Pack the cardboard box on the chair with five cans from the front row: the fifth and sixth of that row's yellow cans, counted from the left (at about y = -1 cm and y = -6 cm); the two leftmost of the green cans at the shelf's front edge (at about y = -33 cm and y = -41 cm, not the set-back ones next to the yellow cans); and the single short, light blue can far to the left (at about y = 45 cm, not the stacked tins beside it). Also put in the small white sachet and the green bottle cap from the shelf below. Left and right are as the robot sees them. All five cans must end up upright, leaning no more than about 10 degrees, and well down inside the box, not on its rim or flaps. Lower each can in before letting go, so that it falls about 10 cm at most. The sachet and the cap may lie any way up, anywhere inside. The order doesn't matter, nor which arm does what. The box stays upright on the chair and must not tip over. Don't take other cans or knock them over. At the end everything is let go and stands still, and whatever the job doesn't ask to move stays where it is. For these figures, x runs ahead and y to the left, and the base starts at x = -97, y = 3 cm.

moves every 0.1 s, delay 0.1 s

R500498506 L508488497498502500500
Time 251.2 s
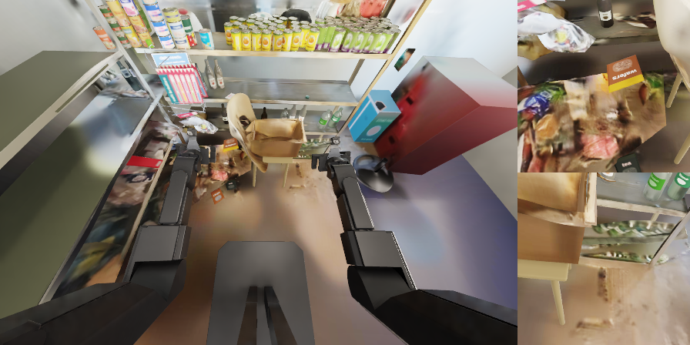C560 R578629351512554583598483497099e581603234 L440623357493551586599514500099e433603239

R499496512499500501500 L516478493495505499500
R499492524498500502500 L522462494498507499492
R499487533499501503500 L521459494498507499492
R498489525 L513470498500504499500
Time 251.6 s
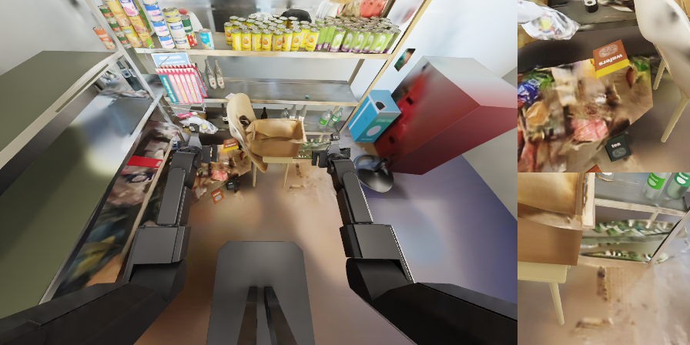C560 R578628357512555582598483497099e581603239 L446617353499559580599511493093e433603239

R498493523498500503494 L512468500501504500500
R499495527496500503494 L517468496497505500500
R500489537498501504494 L521460497499506500492
R499483540499501504500 L521458499500506499492
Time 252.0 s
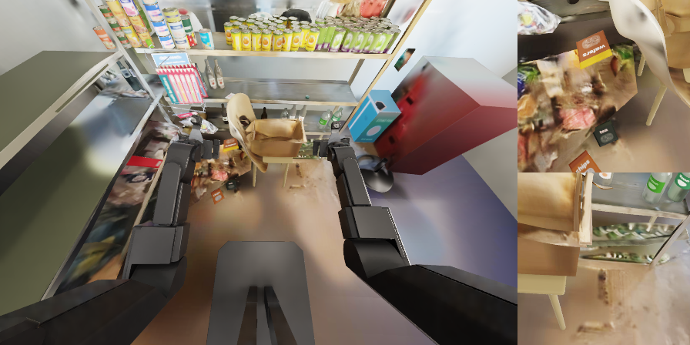C560 R580624367512557581599485496093e581600250 L451608351504565576599510486089e432603242

R499488536497501504495 L520462497499506498492
R497492534497500504500 L519464497499506499500
R496491535498500504495 L518466497499505499494
R495491536497501505500 L519467497499505498500
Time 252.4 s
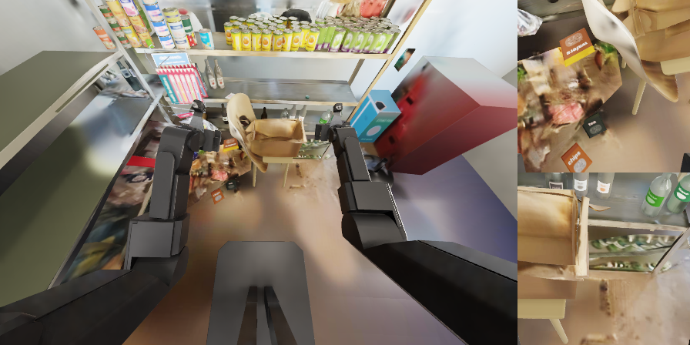C560 R582618382512559580599487494086e581594265 L458597349510569571597508479079e433602248

R494491535497501505500 L519470497500505498495
R493491535497500505500 L518471497500504499500
R494492535497500505494 L517473496499504499495
R495492535497500505494 L518473498500504498500e495492520
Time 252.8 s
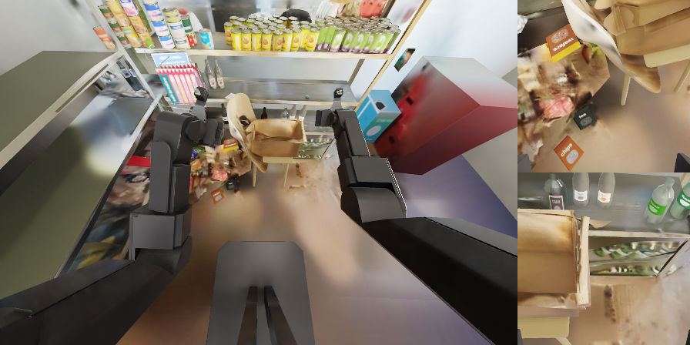C560 R583613396512561579599491493083e581585280 L463588346515573567596506473073e434600254

R493492534497500505494 L515475498500504498500e490490520
R493493534497501505500 L512478497499505501500
R492494534496501505500 L507479498
R492495533495500506500 L505481498501504504500
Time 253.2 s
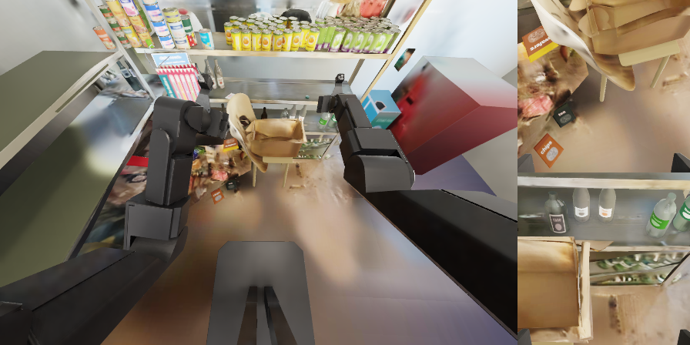C560 R584607410511561578599495491075e580570295 L470580345521575563595500470070e428594263

R494486529496500504500 L508483496500504501494e424433542
R494495513495500503500 L504489498501503502494e438443536
R492507501494499502500 L490492500503503510500
R492517496495498501500 L505500497e494498511
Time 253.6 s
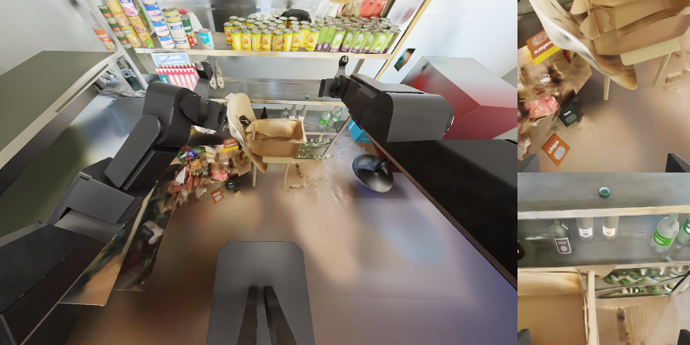C560 R585598421509561579599499489075e580547309 L470575345520575563595502467064e405575275

R492518497495498500500 L508501496e494498514
R492513501497498500500e498514502 L503499497e490496515
R493511503e498517502 L498494501e488494517
R489510506501503511500e499520502 L500500503504501501500e489499515
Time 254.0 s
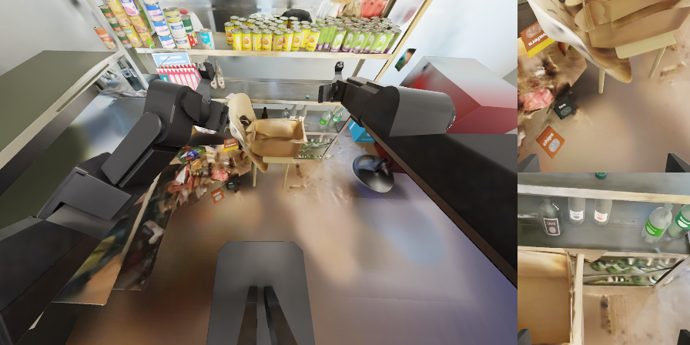C560 R583606419510565575599491495075e580549309 L471575343520576561595500468064e404574275

R497517505502503507500e499526500 L502520497e492509507
R502524502e499528500 L502525496e492511506
R506525501e500525499 L500518500e492507506
R502506508503500501500e500512503 L502513499e494505509
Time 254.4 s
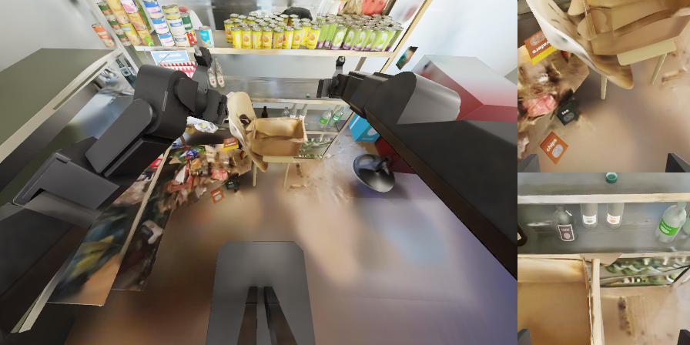C561 R583602417508565576600498491075e580547307 L472570341521576562594501467064e401566278

R502502508e500511504 L503514498e495506508
R504502508e500514503 L503515498e495506507
R503506506e499517502 L500517498e493505506
R503507505e500517502 L498514500e492503506
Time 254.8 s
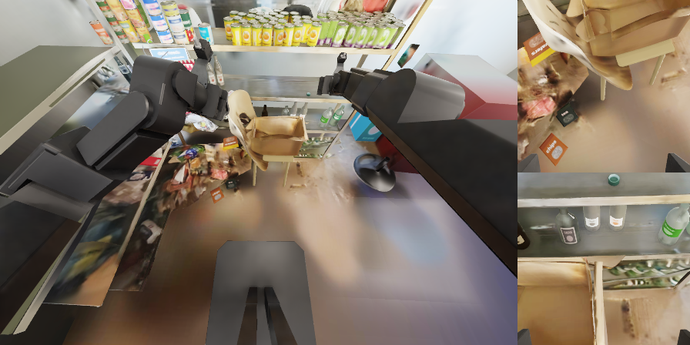C561 R580600418506564577600500492075e579545308 L471568340521575562594501467064e399561280

R503504506501500500500e500515502 L499514500e493503506
R503502507e500514503 L499514499e494503507
R503500508e500513503 L499512499e494502506
R502504507e499515502 L498514499e494504505
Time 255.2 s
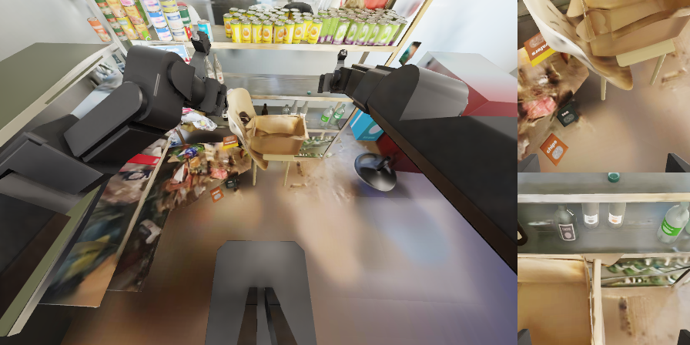C560 R578597419507565576600498493075e577544308 L469565340521575562594501467064e395556282

R502507505501501501500e499516502 L499516499e494504504
R503506505e500516502 L498515500e495504504
R503503506e500515502 L498515499e495504504
R503504506e500517501 L498515499e494502504
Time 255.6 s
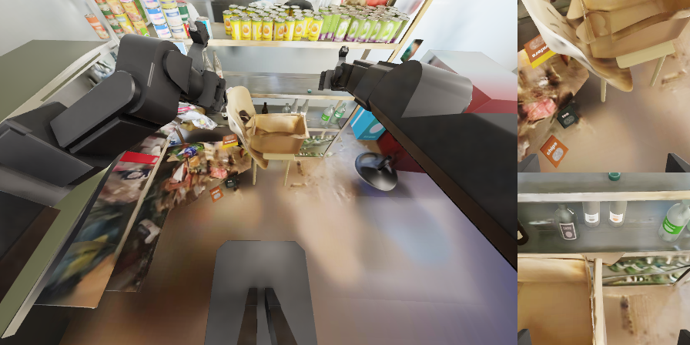C560 R581595419507565575600499492075e579542308 L472561340521575563594501466064e396549284

R503506506e500518501 L498513499e494500505
R503508505e500519501 L497511499e494499504
R503509504e500520501 L497513499e494500503
R503511504e500521500 L498516499e495501503
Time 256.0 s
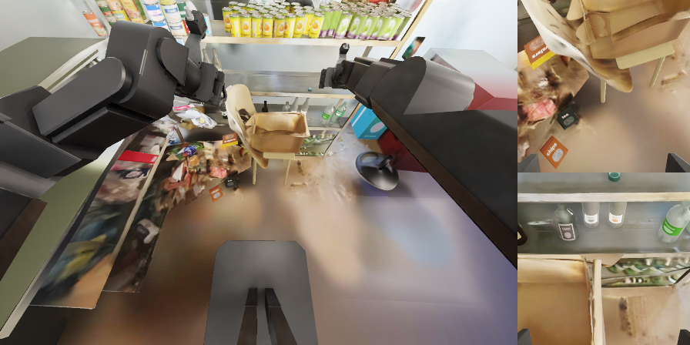C560 R583594417507565576600498492075e581543305 L474559338522575563594501466064e397544284

R503512503e500520501 L497514499e495499503
R503517502e500522500 L499507499499500500500e496497504
R503517502e500522500 L498512497e496498503
R503516502e500517501 L497510501e497498502
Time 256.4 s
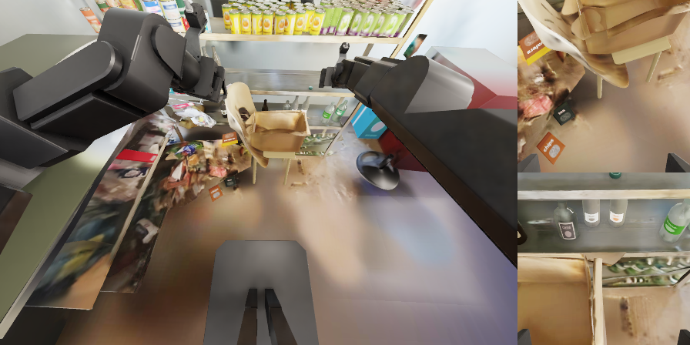C560 R577596418506565576600498493075e576546306 L469558337522576561594500466064e391540285

R502517501e500517501 L498511499e497498502
R502517501e500519500 L498513498e498500502
R502517501e500519500 L498513498e498501501
R503513502e500515500 L497512499e497500499
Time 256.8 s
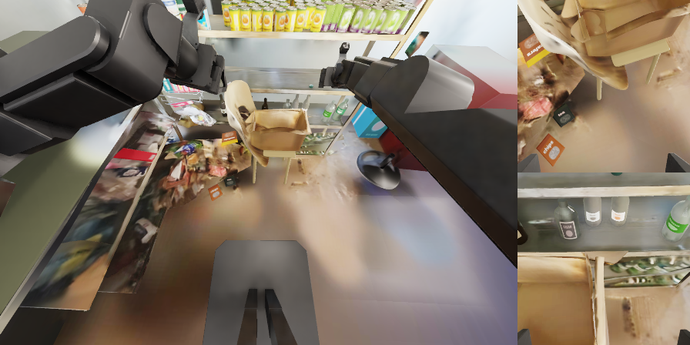C561 R588589417508564576600499490075e584538305 L479547339524576561593500463064e398526290

R503515501e500516500 L496511499499499501500e497499499
R502516500e500517500 L496511499e497500499
R502514500e500514500 L495511499e497500498
R503513500e500514500 L496509499
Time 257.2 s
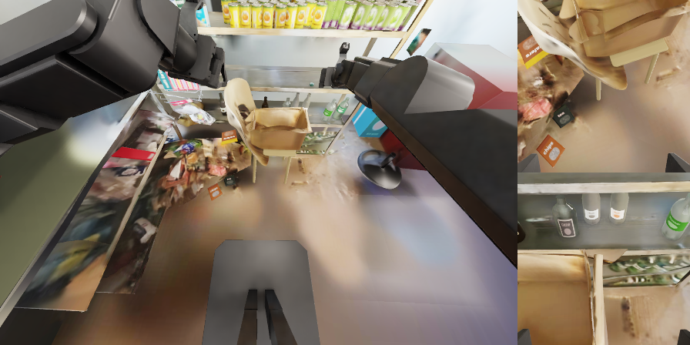C560 R583593422507564576600499491075e580542310 L476548342524576561593500463064e395524293

R503515500 L496506499
R503515499 L497504499
R504511500 L498505499
R503511500 L498505499e498491498
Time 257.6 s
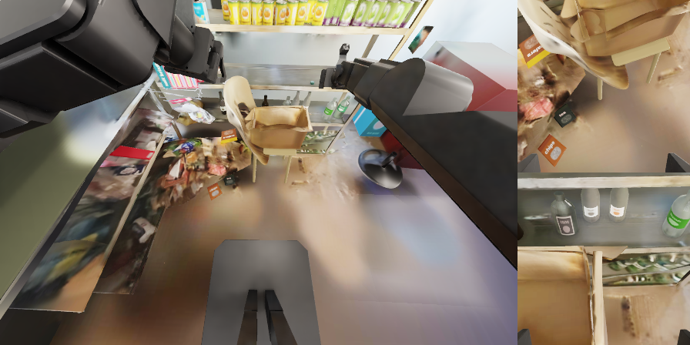C561 R582595420507564576600499492075e580544308 L475547340523576561593501464064e395523290

R502509501 L498502498498499499500e498487498
R500506503 L496498500
R499507502 L494504500
R499509502 L495506500
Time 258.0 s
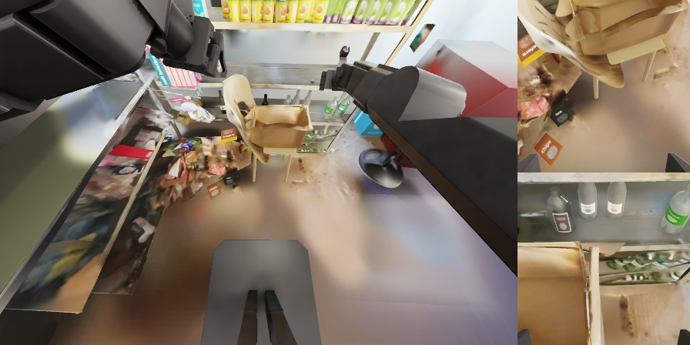C561 R578595421507564576600498492075e575545309 L471543341524576560593500463064e390516292

R499509501e500505502 L495504500
R499509501e500505502 L496501501e499491497
R500509499 L496503501e499489497
L493501502501497502500
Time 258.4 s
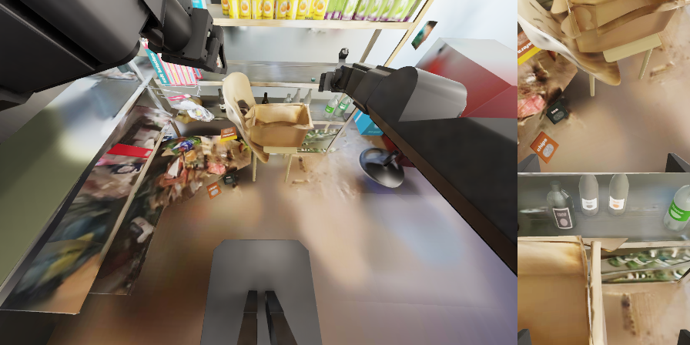C560 R583599419508564576600499491075e580546308 L477543340525576559592499462064e395516291

R501496502 L492504501499497501500
R501494503 L494502500
R501496502 L493501501
R502494503 L496502500
